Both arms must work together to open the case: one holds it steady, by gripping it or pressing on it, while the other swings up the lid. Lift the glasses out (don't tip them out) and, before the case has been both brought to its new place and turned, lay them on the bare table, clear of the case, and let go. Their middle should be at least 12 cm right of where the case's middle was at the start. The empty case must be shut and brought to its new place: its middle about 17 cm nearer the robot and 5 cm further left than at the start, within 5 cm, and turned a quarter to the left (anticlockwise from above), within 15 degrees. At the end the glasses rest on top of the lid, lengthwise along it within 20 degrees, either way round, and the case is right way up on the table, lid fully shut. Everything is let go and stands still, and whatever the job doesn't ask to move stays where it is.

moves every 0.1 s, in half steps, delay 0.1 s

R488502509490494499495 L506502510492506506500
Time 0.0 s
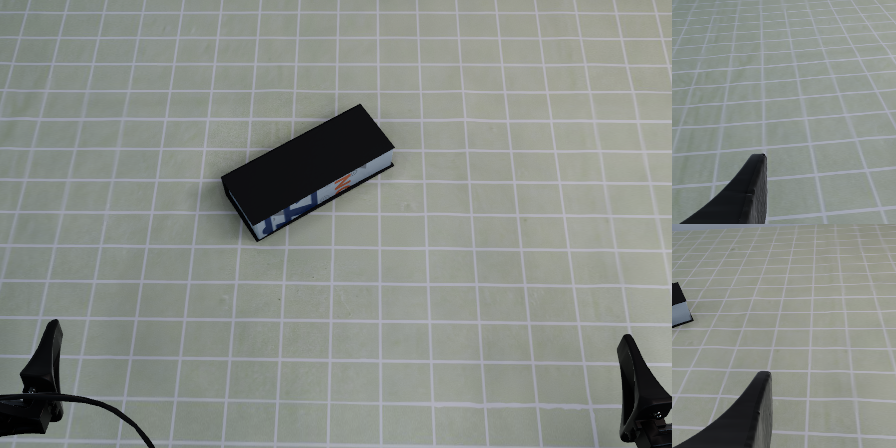C562 R563642300488530595599509510100 L425648304504532595600506494100

R477506519480488497495 L515502519487512513500
R452508540468478492484 L530500545481524525500
R433504557463470488486 L545492564482536535500
R417506570469466486477 L569496591492550538500
R410512577477466485484 L586504608500558538500
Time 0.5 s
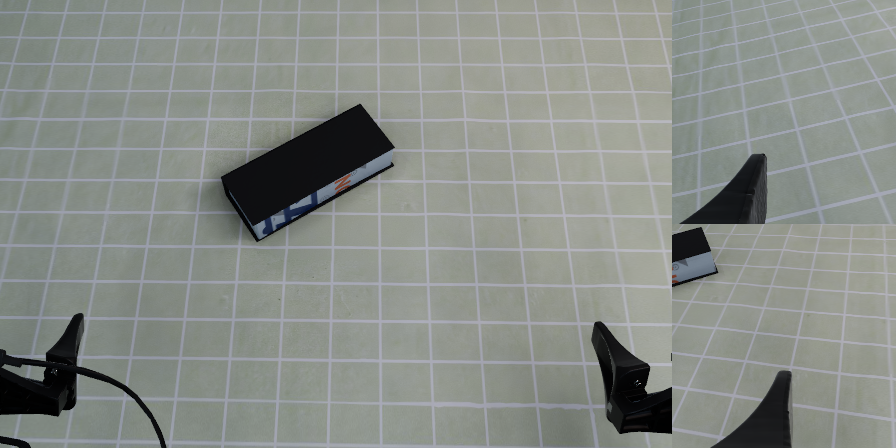C562 R554646307476553582597508523075 L431652312512550586595519476100

R406518579487468485477 L586506608507556524500
R435510555498478490484 L576506578504550504500
R435512555501480490492 L588518574499556488500
R425520560504478492484 L593536567491562474500
R408524573506476494484 L596538569488564463500
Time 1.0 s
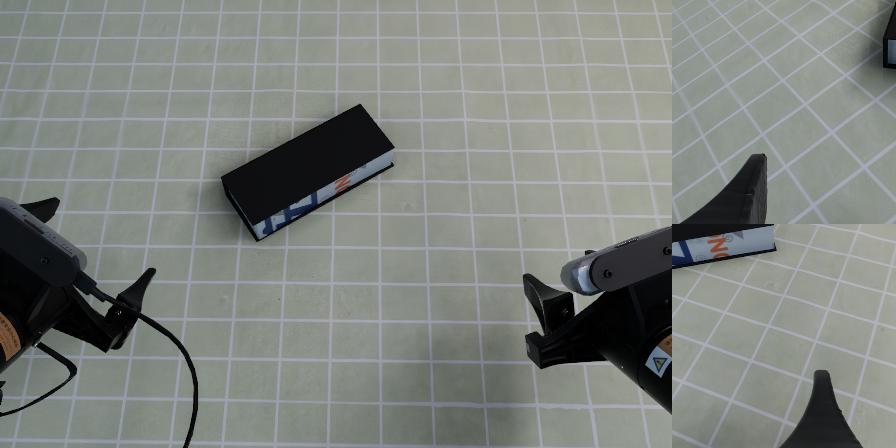C562 R538651319468562572592503539045 L446658330539554575577526441100

R400526575508476498477 L583538554486558457500
R398530573510476501484 L570530539486552457500
R397534571512478505479 L549520524488538467500
R397536567512478507486 L533512516493526474500
R401536561514480509486 L518502509495514484500
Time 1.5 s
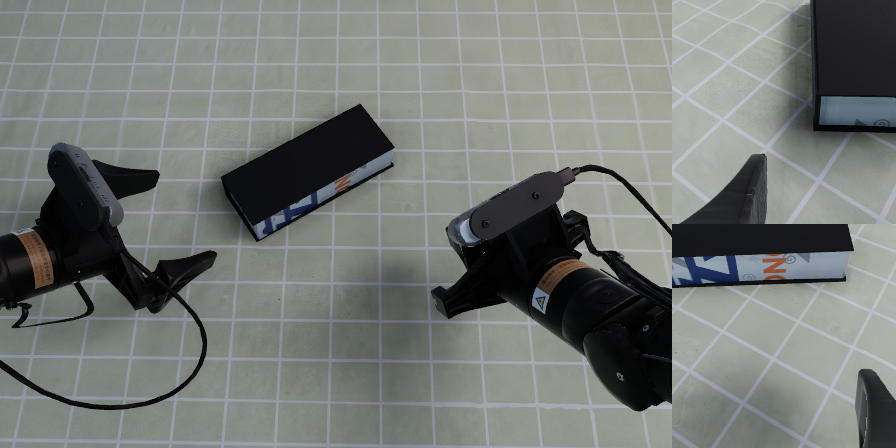C562 R519660334458560568585500552008 L459666338572546551557502418100

R407534557515480511493 L510498505498506490500
R426526542512484509500 L504494504
R443516531508488508500 L502496504
R467506516506492506500 L502496504
R480500507504496504500 L502496504
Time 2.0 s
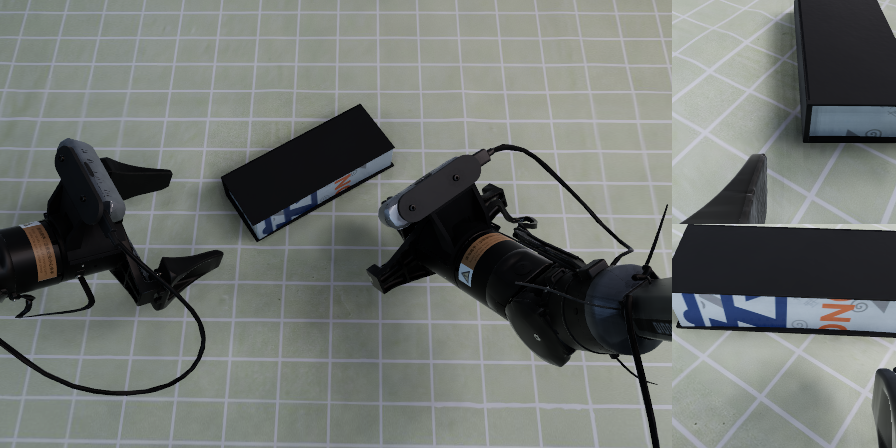C562 R506667342449554567580501560000 L460667339575545549555499416100

R488496503 L500494504
R490494502 L500494504
R492494502 L500494504
R494496502 L502494504
R494496500 L502494504
R494496500 L502496504
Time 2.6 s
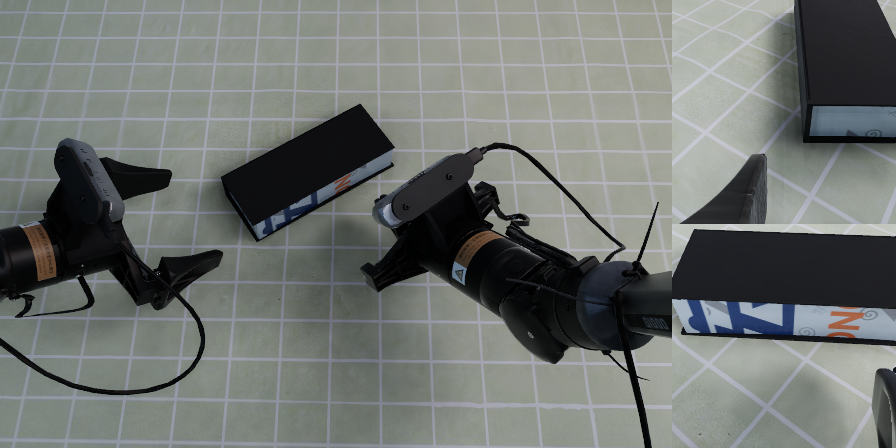C562 R505667342449553567580501560000 L460666339575544549555499416100

R494496502 L502496502
R494498502 L502496502
R494496502 L502496502
R494496502 L500496502
R494496502 L500496502
R494496502 L500498502
R494496500 L500498502
R494496500
R496498500
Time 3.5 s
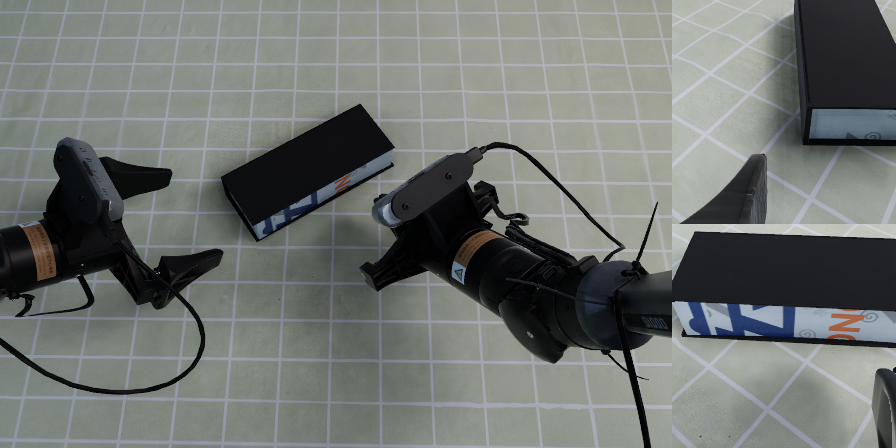C562 R505666343449553567580501560000 L460666339576544549555499416100

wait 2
L516508509502500498500
L531520516504500496500
R490506504 L547530526506500494500
R482512509 L558534533508500494500
R477520511500502500500 L554528533508500496494
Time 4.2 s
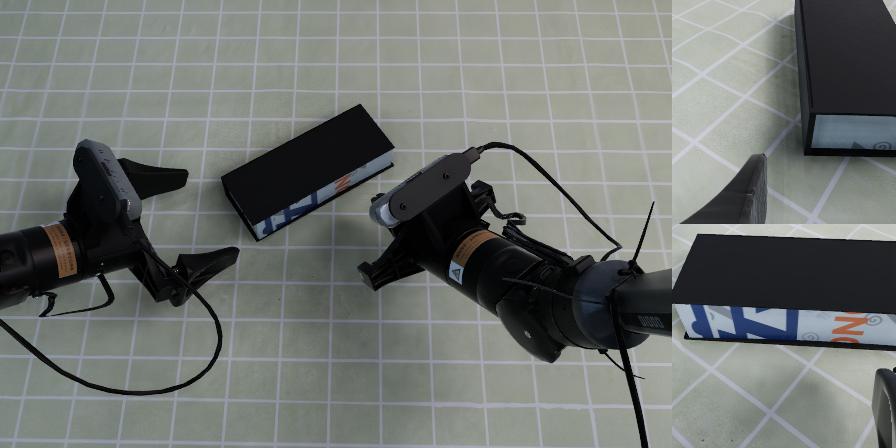C562 R504667343448553567579501561000 L466671342577541549555497416100

R477522513500506500500 L548522530506500498494
R477524515500506500500 L539516526504500500493
R477522517500506500500 L535512522
R479522517 L523508515502500500460
R481520515502506500500 L512506507502500502461
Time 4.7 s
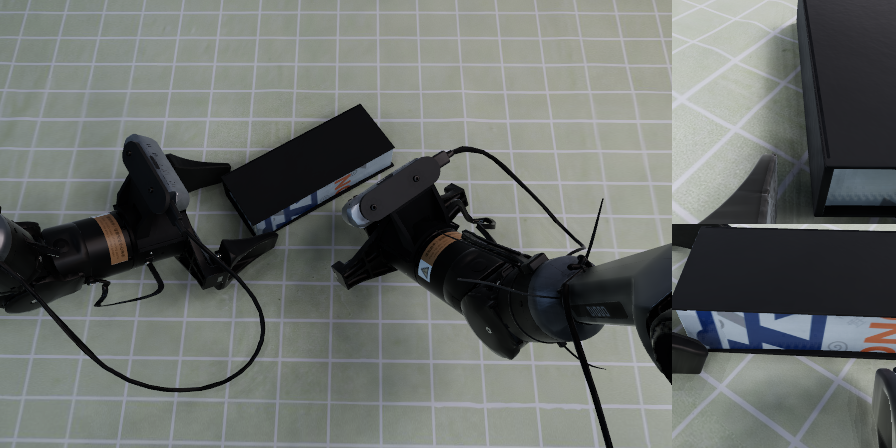C562 R498672346449553568581502559000 L473674347578539550555497416077

R489512511 L504502502502500502475
R496504506 L504500500502500502487
L504500500502500502487
L504500500502500502487
hold
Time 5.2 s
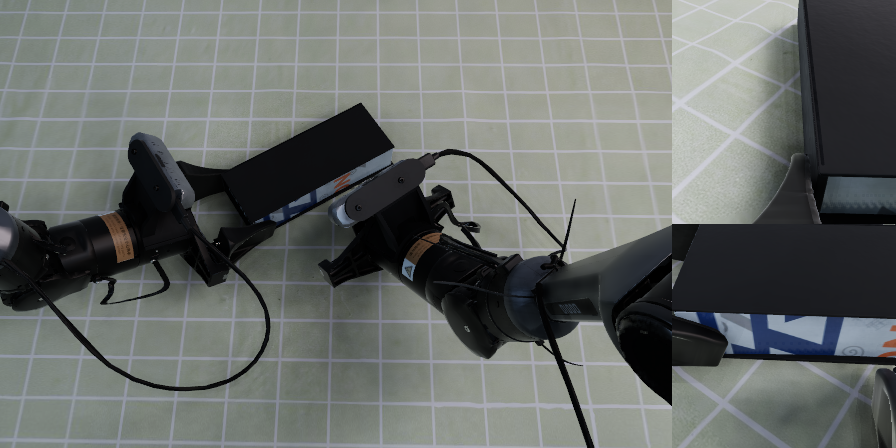C562 R496674347450552569582501558000 L474675347578539550555497417066

hold
hold
hold
hold
hold
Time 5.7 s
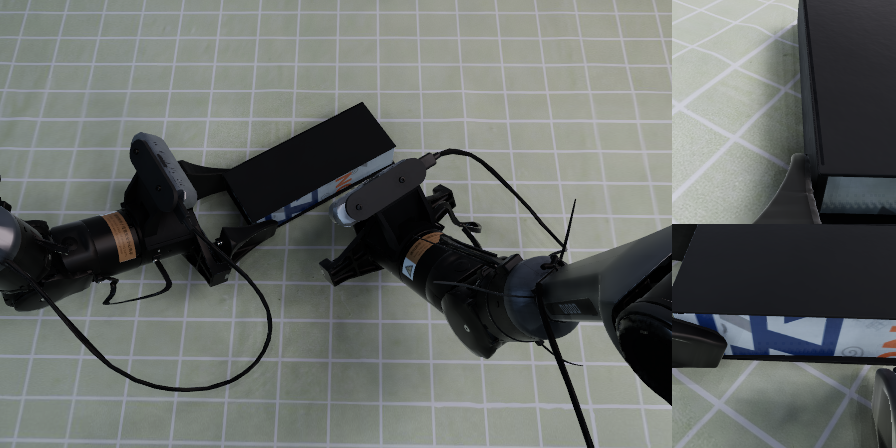C562 R497674347451552570582501557000 L474675347577539550555498417066

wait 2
R496498508 L498502498
R493498516 L496502500
R491498520
R491504520
R495502518
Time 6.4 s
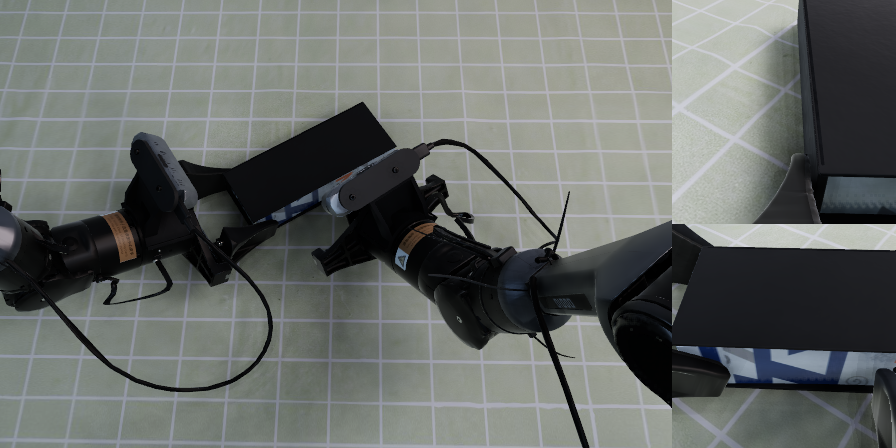C562 R494672350450550570582501557000 L474675348577539550555498417066

R499498516
R501486514
R503478512
R501466514 L504500496
R497454520 L504502496
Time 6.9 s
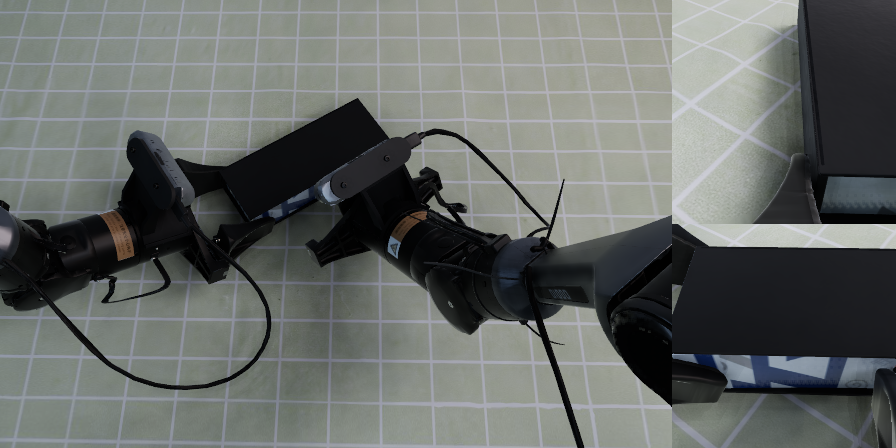C562 R494672351451554569582502557000 L473675348577539551556498417066

R489440529 L504502496
R482428539 L504500496
R473422551506500504500 L506502494
R467418562508500506500 L509502490
R467442564506500504500 L511502487
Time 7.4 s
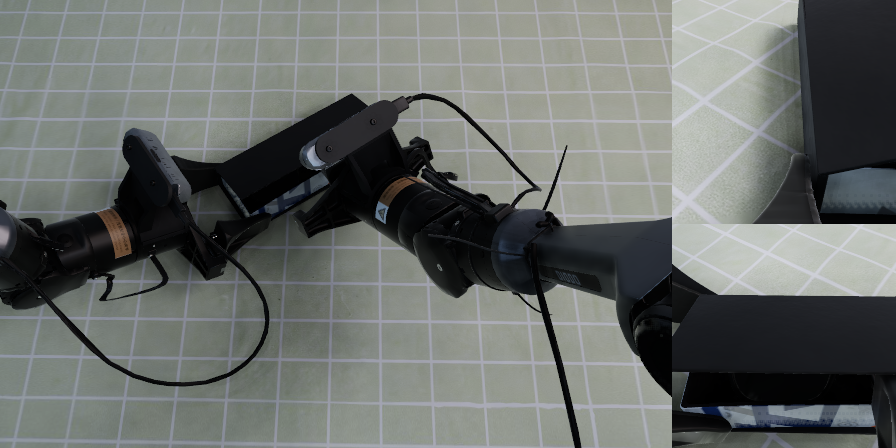C562 R488661359450552569582502558000 L473674349576539552556499417066

R471470560 L508502492
R475496553 L506500494
R480510545 L506502494
R491514526 L506502494
R501512514 L506502494
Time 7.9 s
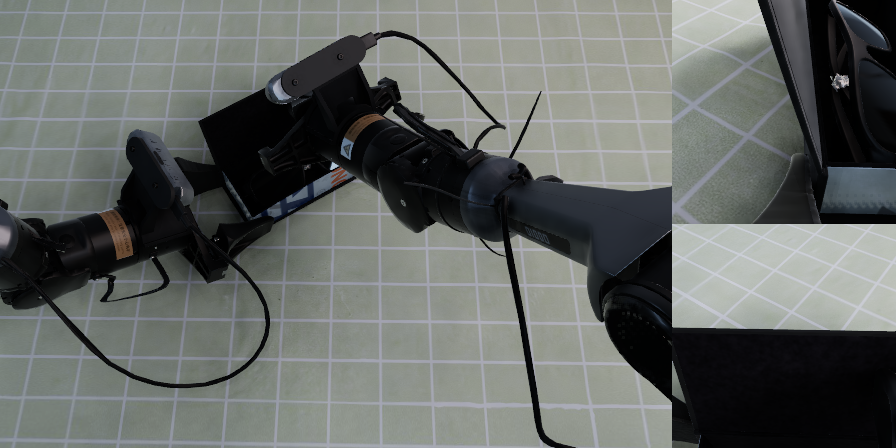C562 R483658368450551570582502557000 L473674348577539551556499417066

R520500491 L504500494498500500530
R535488476498500494500 L504500496498500500530
R557480471499490474500 L500496496498500500521
R569470475502482454500 L494490496
R569476479503468436500 L479482489
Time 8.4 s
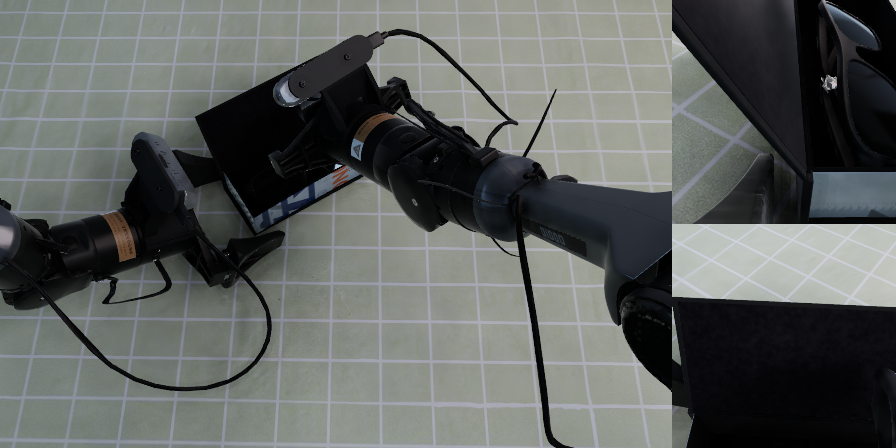C562 R488655365452556568579494561000 L474674347578539549554500416094

R563486477502460428500 L465476482
R547494478500450428514 L453466478503496512500
R533494478497444432508 L449460479509492526500
R517498479493440438507 L457460488518488543493
R509504478491436442500 L464466494523484557493
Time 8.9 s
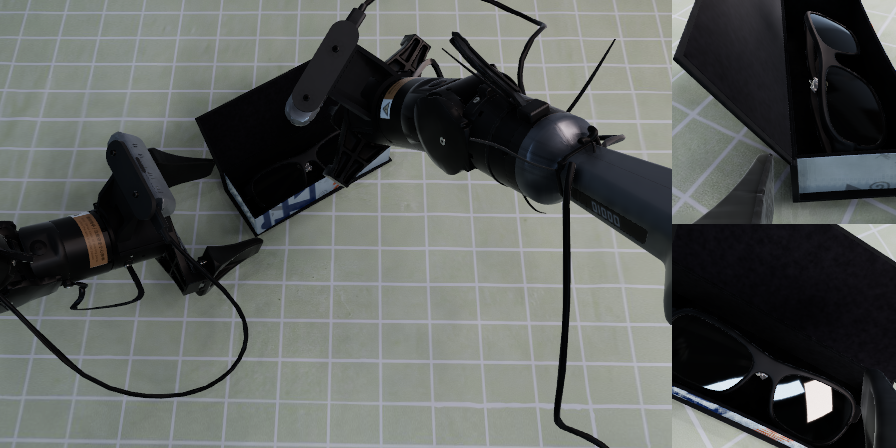C562 R495653362462575554543463582009 L467667343573545552553512416092

R499516478489432446510 L466468500523482567489
R493528476488430451509 L462468502521480569493
R485534479488428455516 L452468504510476572489
R477534479486426459513 L444468503500472570492
R473534481486428467510 L437464513491466561487
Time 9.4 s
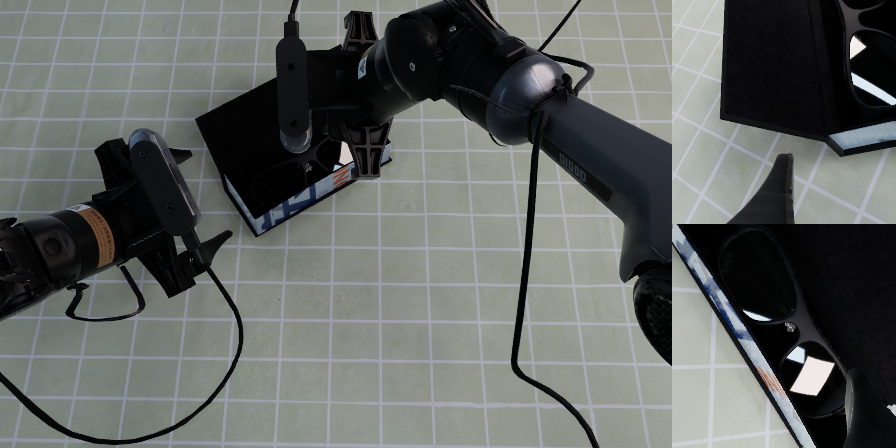C562 R492656359467589533486461591030 L461660342539566564542549423074

R485524481489452479500 L450472509486472541491
R483524481489456483500 L450474503472472537495
R485518485491466486500 L450480495456470532494
R485516487493468488500 L444478495445464531495
R495514486494480492500 L446488493443466523500
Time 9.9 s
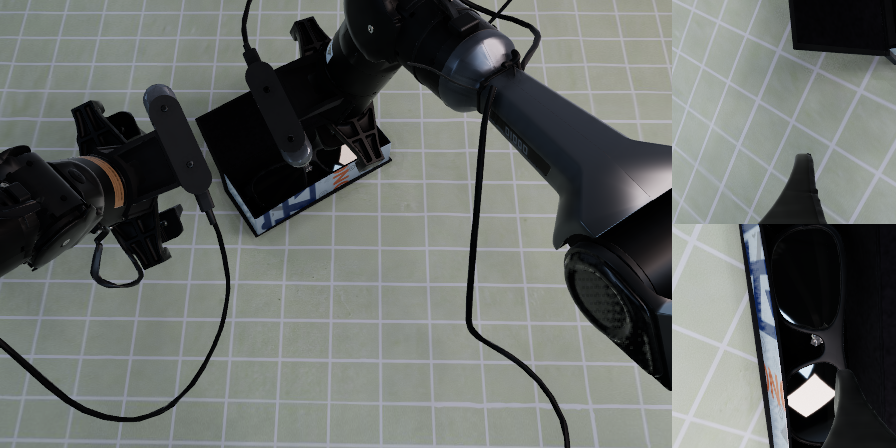C562 R487660358470593519454468583033 L451654344504584554540548422061

R501508488494490496500 L451496490443468515500
R503506490494498496500 L462498492454476506500
R503504490494500498500 L472500491466480502500
R505504490494500498500 L484500493480488499500
R507504490494500496500 L492500494490490499500
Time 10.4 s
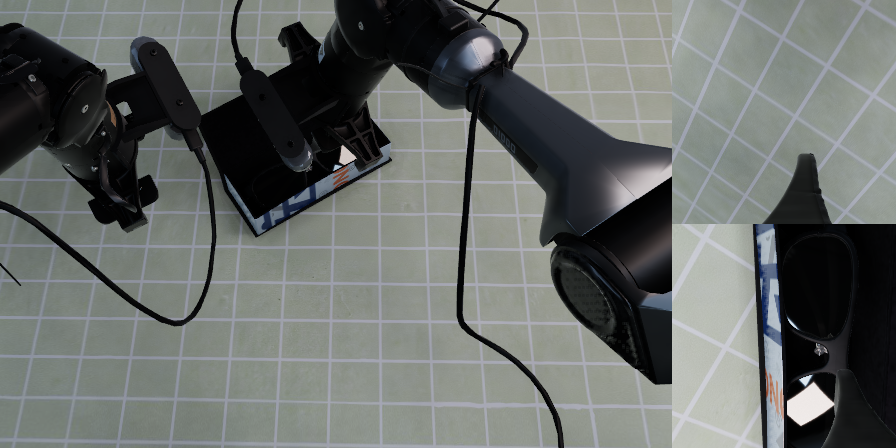C562 R486661358470594518450469581033 L444653343491596528548529417061

R505504490494500496500 L498500498496494496500
R505504490494500498500 L498498500498494496500
R506506492 L498498500498494496500
R506506492 L498498500498494496500
R505506490 L500498500498494496500
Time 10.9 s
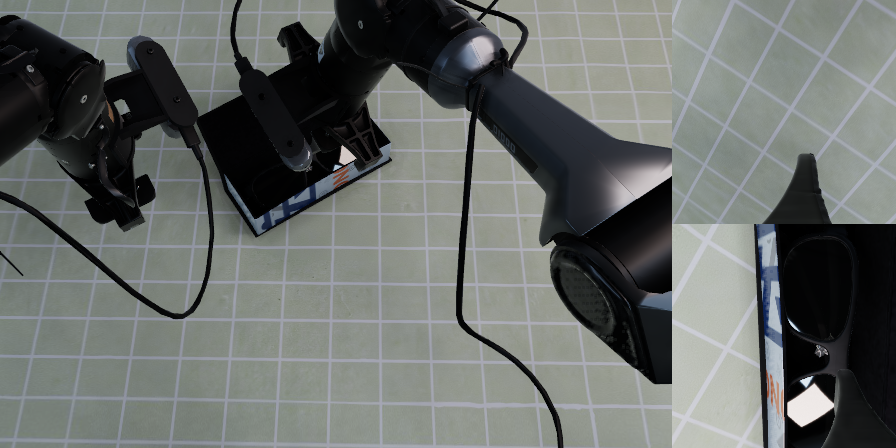C562 R486660358469594517450469581033 L444653343491596528548528417061

R505506490 L500498500498494496500
R505506490 L500498500498494496500
R506506492 L498498500498494496500
R506506492 L498498500498494498500
R506506492 L498498500498494498500
R506506492 L498500500498492496500
R505506490 L498500500498494498500
R506506492 L498498500498494498500
R506506492 L498498500498494496500
R506504492 L498498500498494496500
R504504492 L498498500498494498500
R504504492 L498498500498494498500
R506504492 L498498500498494496500
R506504492 L498498500498494496500
R506504492 L498498500500494498500
R506504492 L500498500500494498500
R506504492 L500498500500494496500
R504504492 L498498500498492496500
R504504494 L498498500498494496500
R504502496 L498498500500494498500
R502502496 L498498500500494498500
R502502496 L498498500498494498500
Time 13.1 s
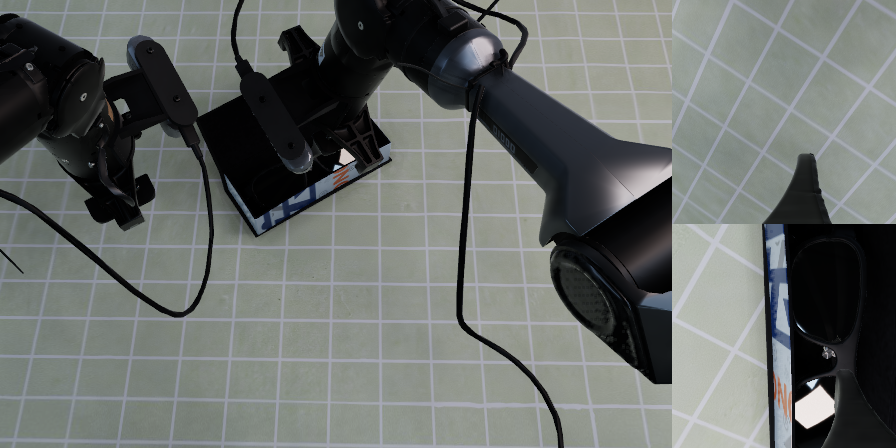C562 R486661357470594516450471581033 L444653343491596527548528417061

L498498500498494496500
L498498500498494496500
L498498500500494498500
L498498500500494498500
R502520500500498498500 L498498500500494496500
R502538504 L498498500498492496500
R502554506500494500500 L498498500498494496500
R501564510502494500500 L498498500500494498500
R501556510 L500498500500494498500
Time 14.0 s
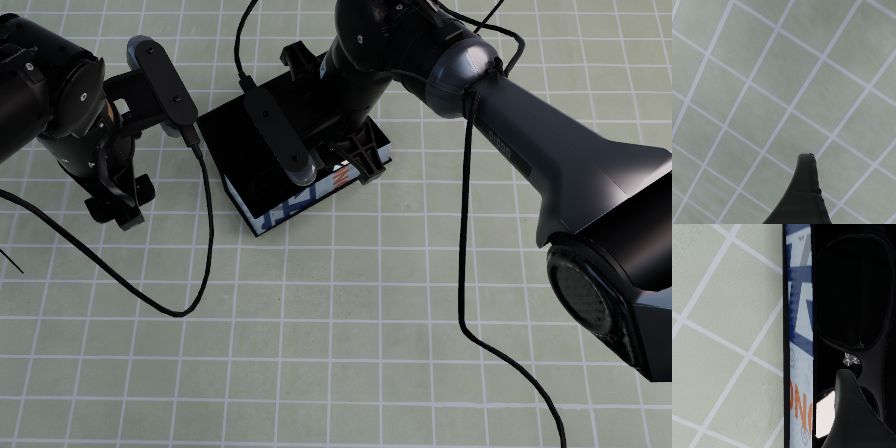C562 R487668356471595513447472580033 L444653343491596527548528417061

R503546512 L498498500500494498500
R499536512 L498498500498494496500
R497534510 L498498500498492496500
R498528508 L498498500500494496500
R502520506 L498498500500494498500
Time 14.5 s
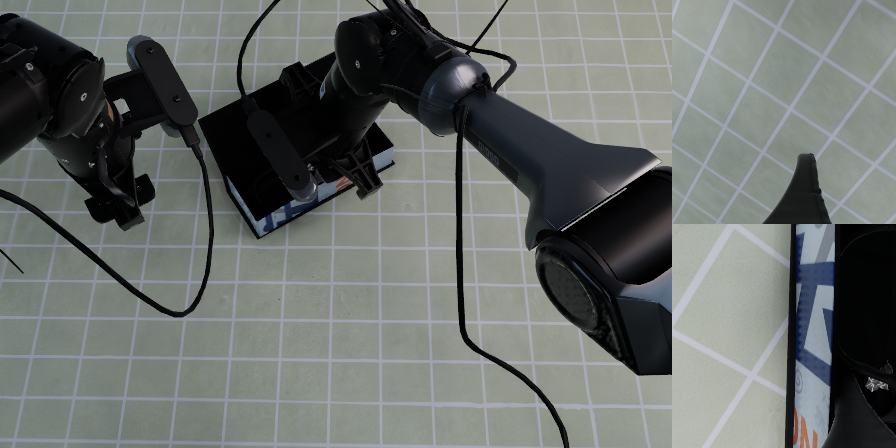C562 R486673357470594514447471580033 L444653343491596527548528417061

R502520504 L498498500498494498500
R502520504 L498498500498494498500
R502520504500500500467 L498498500498494496500
R502520504500500500467 L498498500500494496500
R502518504500500500474 L498498500500494498500
